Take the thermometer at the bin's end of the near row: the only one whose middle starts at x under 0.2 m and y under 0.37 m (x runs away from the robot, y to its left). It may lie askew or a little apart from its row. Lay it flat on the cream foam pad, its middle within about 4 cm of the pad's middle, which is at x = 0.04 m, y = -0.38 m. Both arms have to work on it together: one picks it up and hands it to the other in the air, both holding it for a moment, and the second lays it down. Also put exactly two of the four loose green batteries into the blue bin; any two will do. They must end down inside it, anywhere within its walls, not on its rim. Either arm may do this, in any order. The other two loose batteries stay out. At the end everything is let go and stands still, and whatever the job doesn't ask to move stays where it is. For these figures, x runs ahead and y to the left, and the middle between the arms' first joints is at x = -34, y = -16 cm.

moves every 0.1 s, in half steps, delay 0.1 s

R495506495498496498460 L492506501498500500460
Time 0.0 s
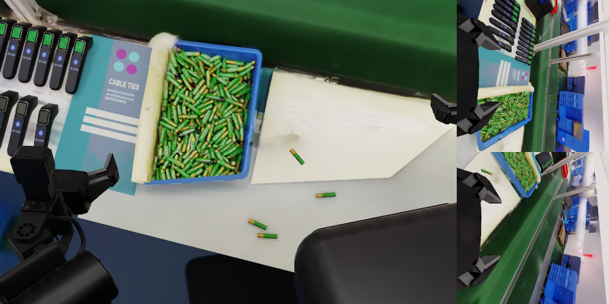C577 R604678331466557575590497544107e617673216 L438680298502558582600501496106e472674188

R490510489497492496460 L484512502494502501460
R476524475494480489460 L469524507488504502460
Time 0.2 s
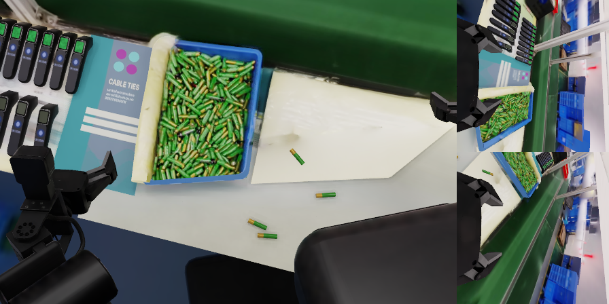C577 R604678331465558574589496546079e618673215 L437681298503559581600501496079e470674189

R466536462490472485460 L457532508486504502474
R461544453488468484466 L451534509484504502486
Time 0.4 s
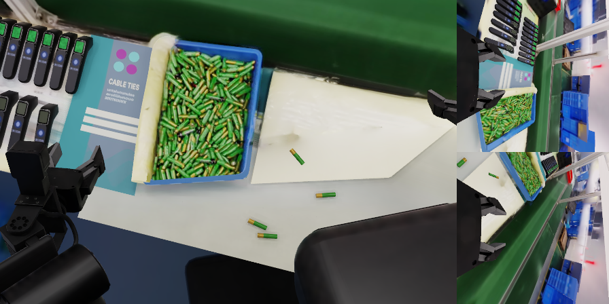C577 R600681327461561568584493554054e622670214 L433684298504563577600502494059e465674190

R461546451487466482478e570460482 L449534509484504502494e434484516
R460548449487466482492e571458490 L449534511484504502500
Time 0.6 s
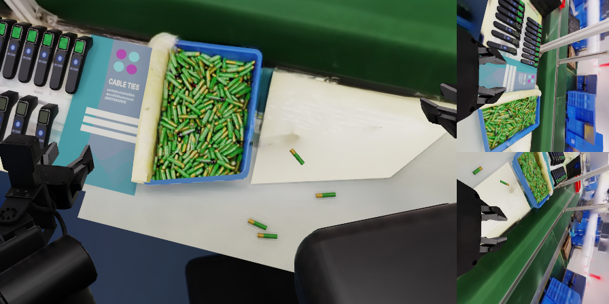C577 R596685323457566561576491564034e629667212 L428688299505567574600501492053e459672192

R460548449487466482500 L447536510484502502500
R458548449487466482500 L451534511486504500500
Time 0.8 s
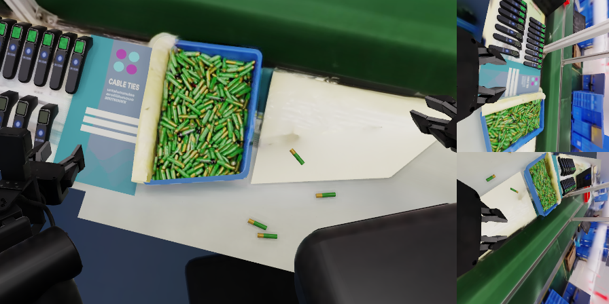C577 R592690318455571553568489573032e635663212 L423692300505572570600502492053e453670193

R458546449487466482500 L453534511486504500500
R458546449487466482500 L451534511484504502500
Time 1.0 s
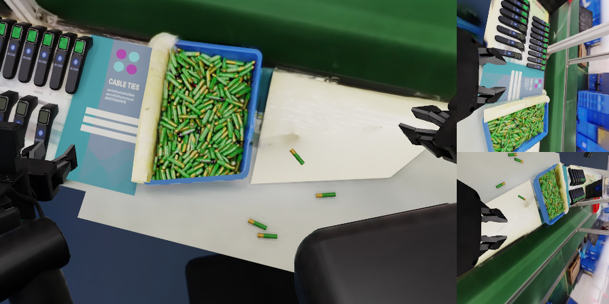C577 R588694313454576545558488581032e641660213 L418696301506575566600501490053e448669196

R458546449487466482500 L453534511484504502500
R458546449488466484500 L453532511486504502500
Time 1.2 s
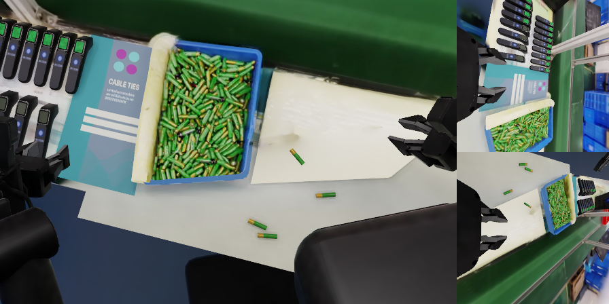C577 R584699308454581536547488587032e645657216 L413699301506579561599501489053e444667198

R459544451490468483500 L453532511486504502500
R461544451490468483500 L459530510488504502500
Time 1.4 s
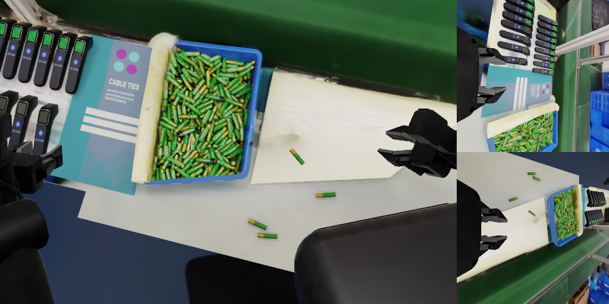C577 R580703304455585528537489592032e649654221 L409703302506582557599501488053e440665200

R459542451490468483500 L463524509490504501500
R461540455490470485500 L471520506492502501500
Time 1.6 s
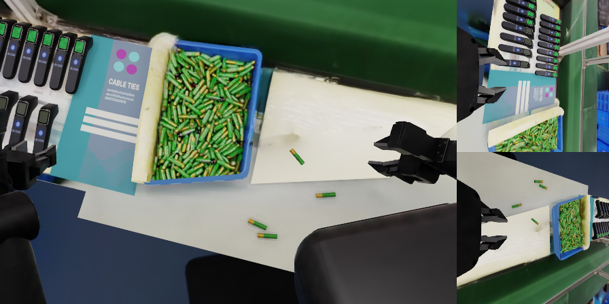C577 R576707299458588520526490596032e651653227 L405706303507584554599501486053e437663203

R462538459490470485500 L473518506492502501500
R469532466492474487500 L479516507494502499500
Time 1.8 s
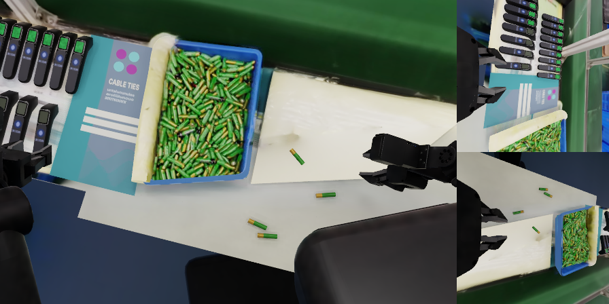C577 R572711294461591512515493599032e652653233 L402708303507585552599501486053e436662204

R472526472494478489500 L481512507494502501500
R478522477497484490500 L482508505
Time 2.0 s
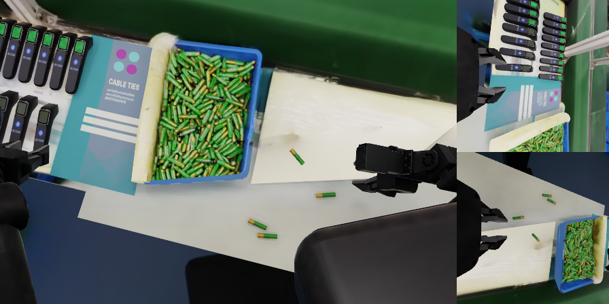C577 R570714291463593507507495600032e652653238 L400709304507586550599500486053e434661206

R481518480497486492500 L486508504496502501500
R486516484495488495500 L488508504
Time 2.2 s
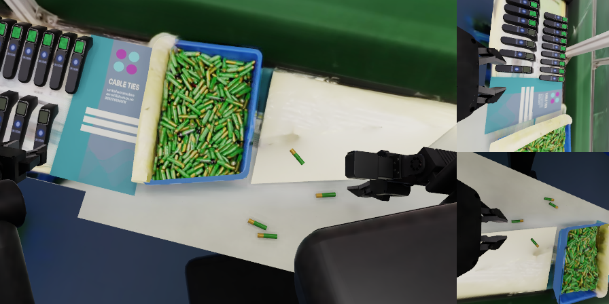C577 R568716289466594505502496600032e651654242 L399710304507587549599500485053e433660207

R488514488497490496500 L490506503498502500500
R491510491497492496500 L490504503
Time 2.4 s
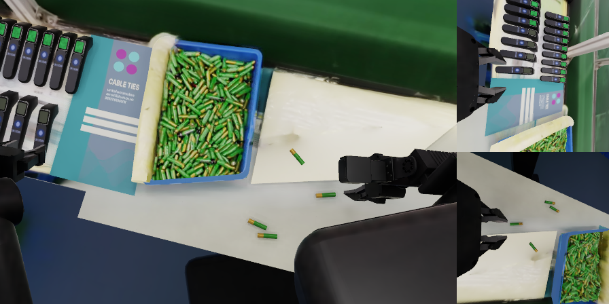C577 R566717288467594503499497600032e650654244 L398711304507587548599500485053e433660208

R492508489497494496500 L492504503496502501500
R493508493499496496500e490510503 L494504503
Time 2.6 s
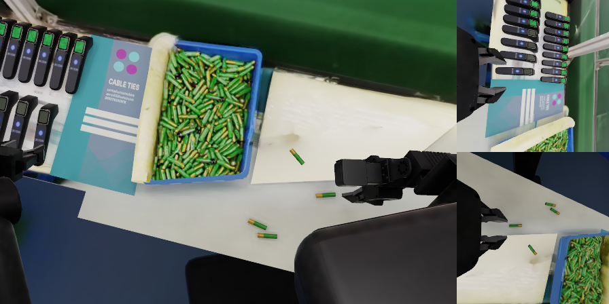C577 R566718287468595501497498600032e649655245 L397712304507588547599500484053e432659208

R493508491498496498500 L492504501
R491508491498496498500 L492504501
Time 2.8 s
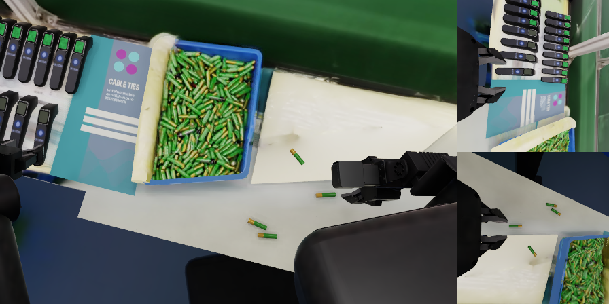C577 R565719286469595500495498600032e649655245 L396712304507588547599500484053e432659209

R493506495 L492504501498500500500
R493504493498496498500 L494504503
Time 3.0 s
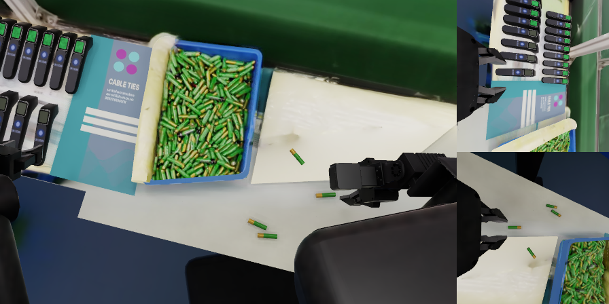C577 R565719285470595500494498600032e648656246 L396713304507588546599500484053e432659209

R495506493 L494504503
R495506497500496498500 L494502503498500500500
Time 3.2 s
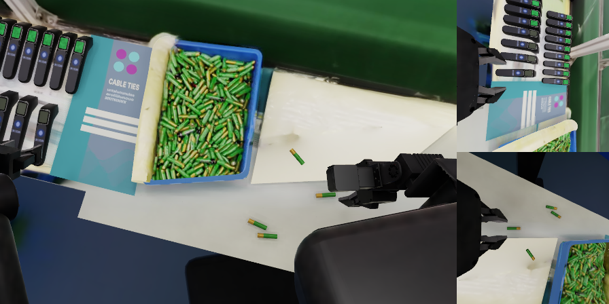C577 R564720284470595498493499600032e648656247 L395713305507589546599500484053e431659210

R495504497 L494502503
R496502499 L496500501
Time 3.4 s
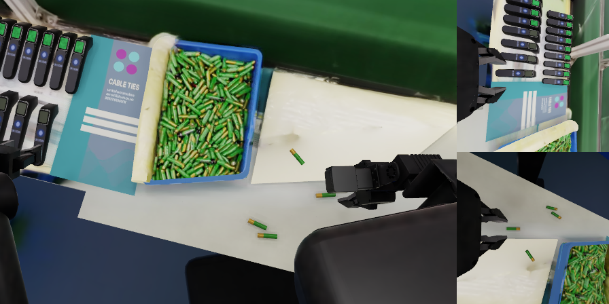C577 R564720284471596498492499600032e647656247 L395713305507589545599500484053e431659210

hold
hold
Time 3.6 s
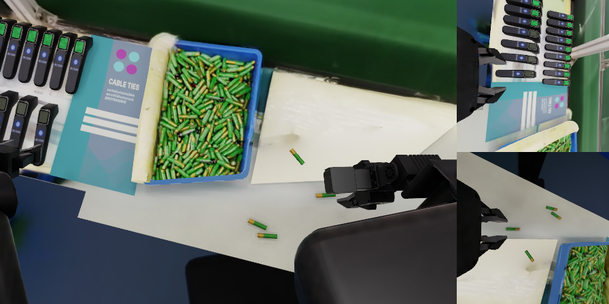C577 R564720284471596498491499600032e647656247 L395713305507589545599500484053e431658210

hold
R492510499498500500490 L497508505
R486518498498500500490 L497518508
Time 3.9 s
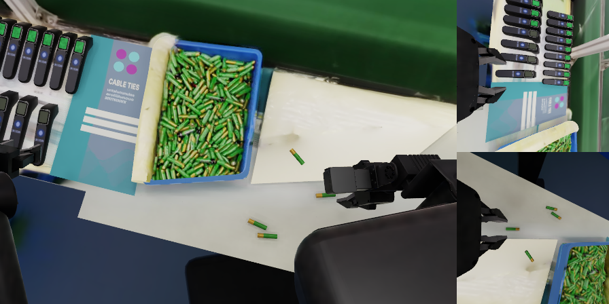C577 R563721284471596498492500600029e646657247 L394714305507589545599500484053e431658211

R473532498500500500493 L499536518
R465544497 L501548524
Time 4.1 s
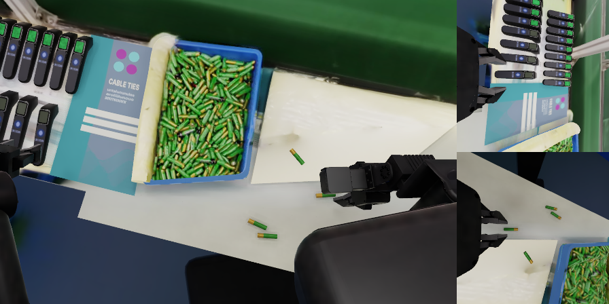C577 R561724284471596498492500600023e644659247 L394717306507589545599501484053e432659213

R473550496 L503556522
R486550498 L503556518
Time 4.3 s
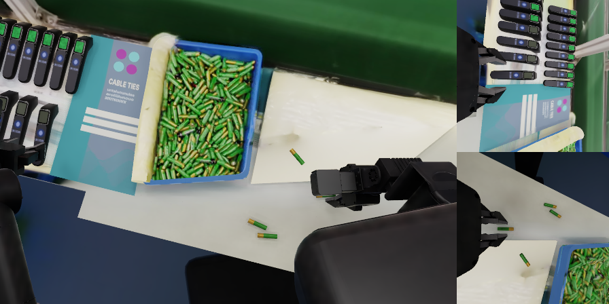C577 R558729284471596498491499600023e642661247 L394722308507589545599501484053e433660215

R496540499 L501552510
R500528498 L503548506
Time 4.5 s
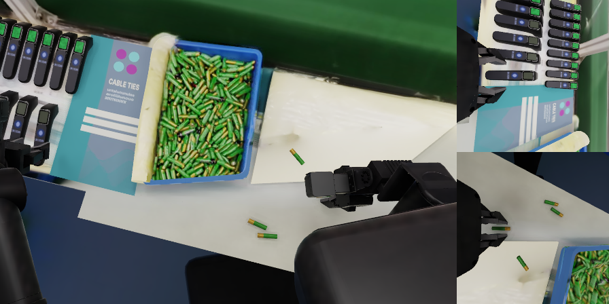C577 R557733284471596498491500600023e640662246 L394728309507589545599500484053e434661217

R500514500 L503536504
R500506498 L504526501
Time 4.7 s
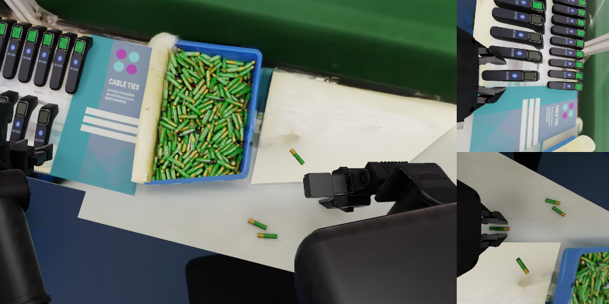C577 R557734284470596498491499600023e640663246 L394732309507589545599500484053e435662218

R502506498500500498477 L502512502500500500460
R502506498500500498477 L502504502500500500460
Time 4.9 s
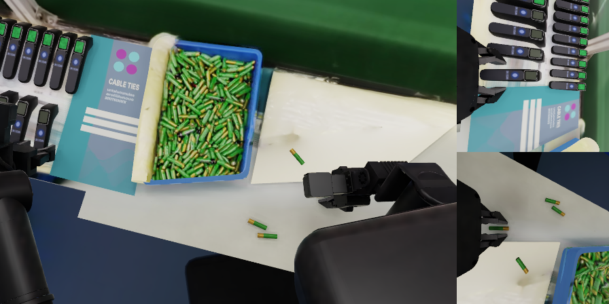C577 R557734284470595498491500600014e640663246 L394733309507589545599500484042e435662218

R504500497500500498486 L501500504500500500460
R503500495500500500491 L501500504500500500472
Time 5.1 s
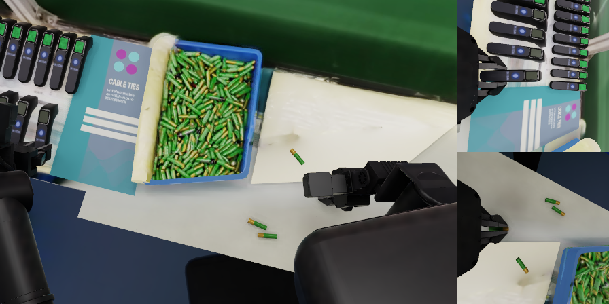C577 R557734284471596498491499600010e640663246 L394733309507589545599500484029e435662219

R503500495498500500491 L502500502500500500472
R502500498498500500491 L502500502500500500472
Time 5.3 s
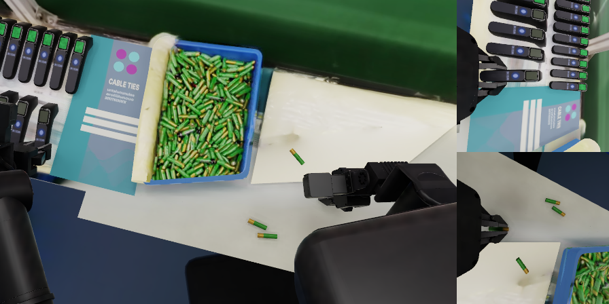C577 R557734283471596498491500600010e640663246 L394733310507589545599500484029e435662219

R502486498 L502486502
R502472500 L500472500
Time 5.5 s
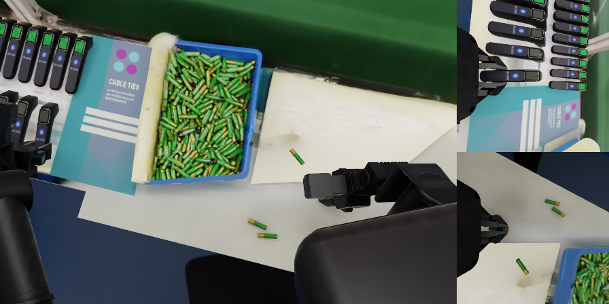C577 R557734283471596497492501600010e640663246 L394733310507589545599500484029e435662218

R496440503501498508491 L506440501
R493418505500498514491 L510418499
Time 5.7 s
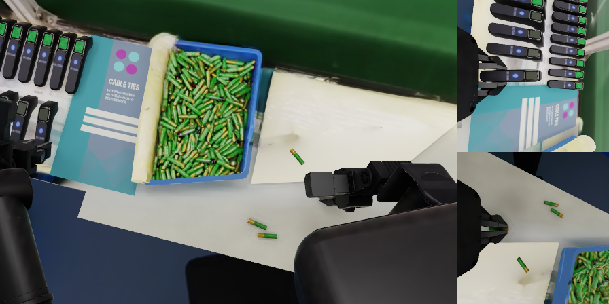C577 R557728283469595497491501600010e642661246 L395728310508589544599499484029e434661217

R495430507500500514491 L510428503
R497452505500502512491 L508452501
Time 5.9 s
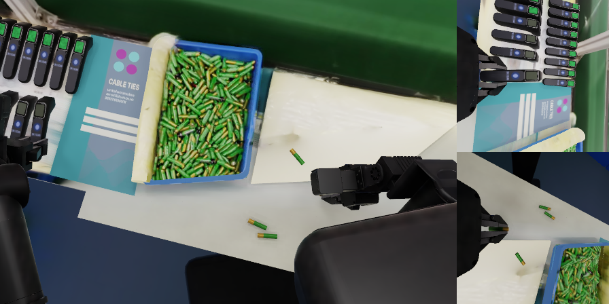C577 R556721284464593497491500600010e643660246 L396720310507589545599500484029e433660216

R500478500501500506491 L506478497
R500492500 L500492498
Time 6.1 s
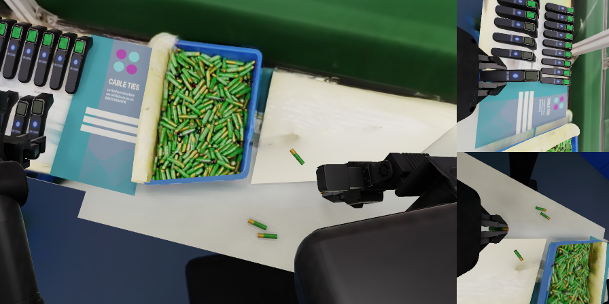C577 R556718284462592497491500600010e644659246 L397717310507589545599500484029e433660215

hold
hold
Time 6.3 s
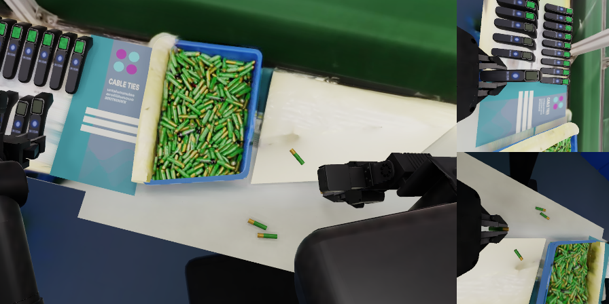C577 R556718284462592497491500600010e645659245 L397717310507589545599500484029e433660215

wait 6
R491492505 L506498499500506500490
R479482509498500502491 L512496500500510500490
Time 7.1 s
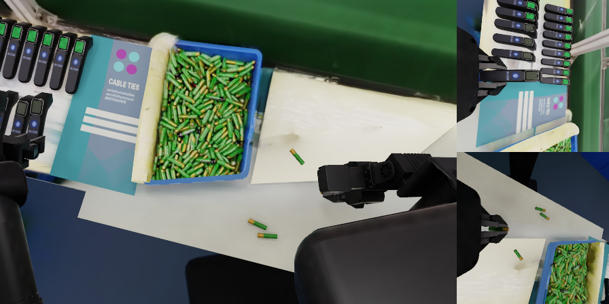C577 R556718284462593497491500600010e644659246 L397717310508589545599500483029e432660215

R454472517 L522494501500516500490
R441468525501500504491 L528492500500520500490
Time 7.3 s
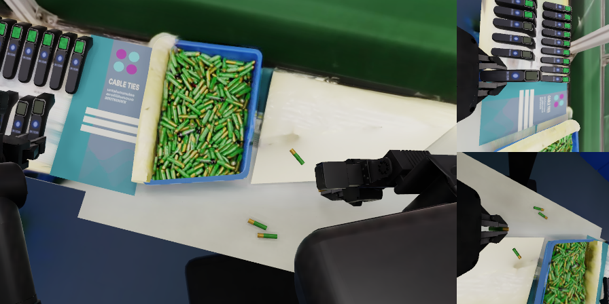C577 R552715285461592496491501600010e641661249 L399716310510589544598500478029e432659214

R429472528 L528492498500522500490
R430478530501500504491 L528492498500522500490
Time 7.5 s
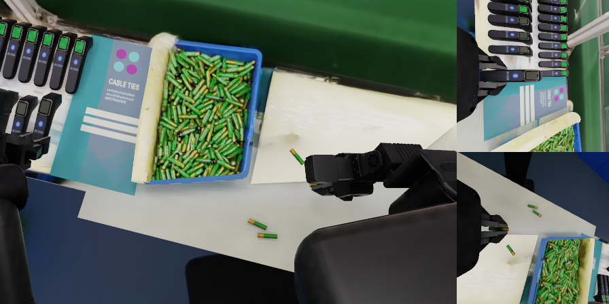C577 R546712288461592497492500600010e636663254 L402715310513589544596500471029e430658213

R428486531e433526538 L528494498500520500490
R430492530501500504491 L530494498500520500490
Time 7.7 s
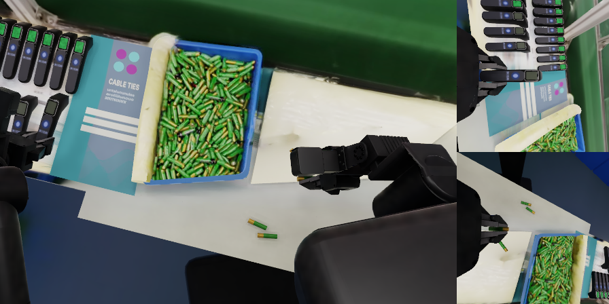C577 R539711291460591497492499600010e629666259 L404714309516589542593500464029e430657212

R427498527 L530494498500522500490
R429500528499498504491 L530492498500522500490
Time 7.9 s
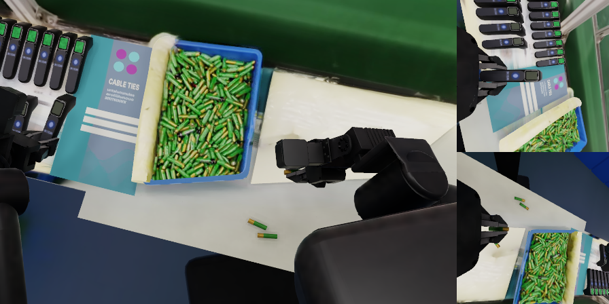C577 R532711294458591497492500600010e623668262 L407714309520589541590500457029e429656211

R428498531 L528492498500520500490
R429500528 L530492498500520500490
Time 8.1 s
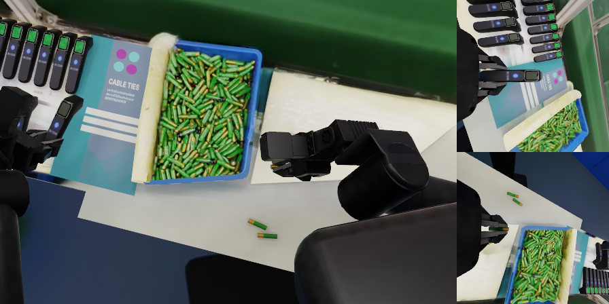C577 R525711297457590497491500600010e616669265 L410713309522589540587500451029e428655210

R429498528501500504491 L530494498500522500490
R429498528e431510510 L530494498500522500490
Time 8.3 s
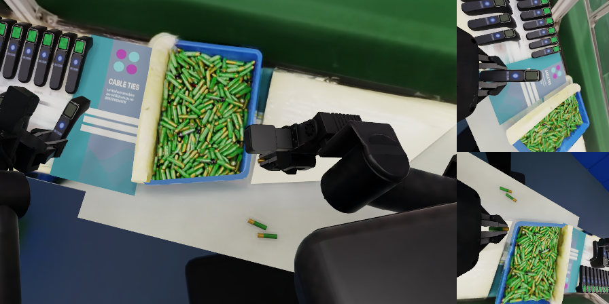C577 R518711300457590497491499600010e610669267 L413712309525589538583500444029e427654210

R429502528e428506508 L532494499500520500490
R427504527496500503491 L534492499500522500490
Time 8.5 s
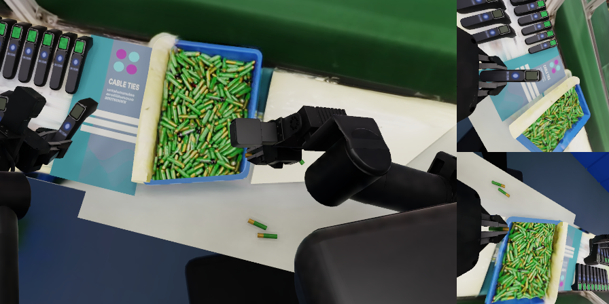C577 R511711302456590497491499600010e603670268 L416711309528589536579500439029e426653209

R431508528499500504491 L538494499500522500490
R432514530 L538494499500520500490
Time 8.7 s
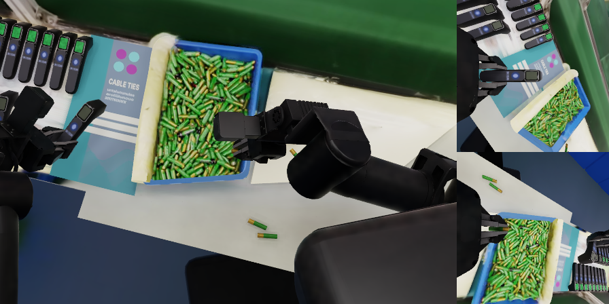C577 R505711305455589497491499600010e596670269 L419711308530589534574500433029e426653209

R437528525 L544494500500522500490
R441536523498500502491 L544494500500522500490
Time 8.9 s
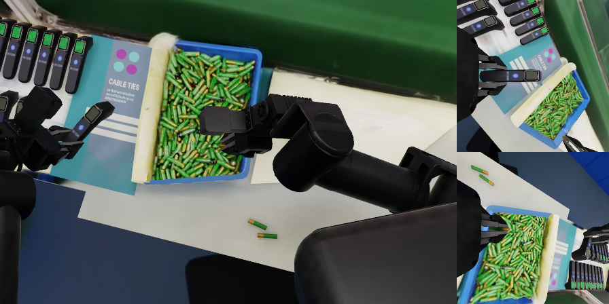C577 R498714308454589497491499600010e590670269 L423710308533589531569500428029e425652209

R462536516 L549494501500522500490
R481534507e487494508 L551494501500520500490
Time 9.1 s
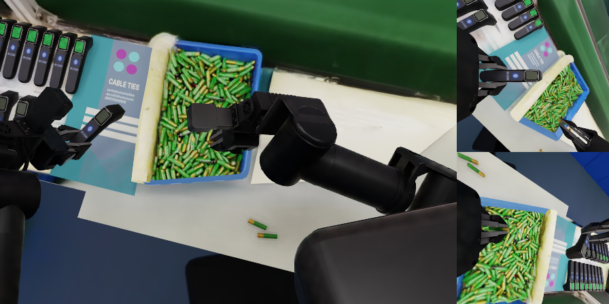C577 R494718310454589497491499600010e587669270 L428710308535589528564499423029e425652210

R492520503498502500521e502494514 L557496502500520500490
R501506504500500500521 L559496502500522500490
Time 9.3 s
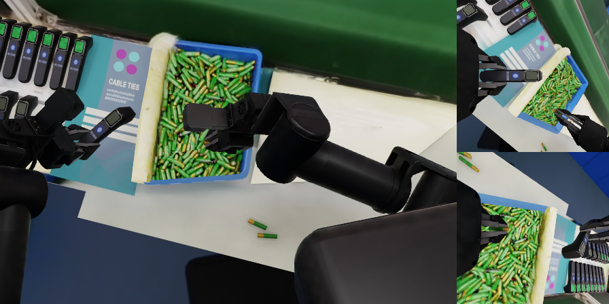C577 R493720310453588496491500600012e586669270 L433710308537589526559499419029e425652210

R500500502500500500517 L563496501502522500490
L563496501502520500490
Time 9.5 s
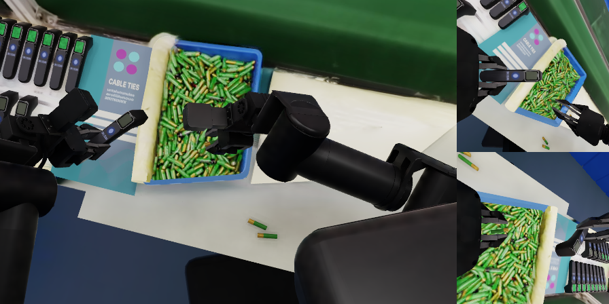C577 R493720310453588497491499600029e586668271 L439709308539589523552500415029e425652211

R502490498499498504535 L565498501500518500490
R504478499499498506535e525494517 L567498503500518498490
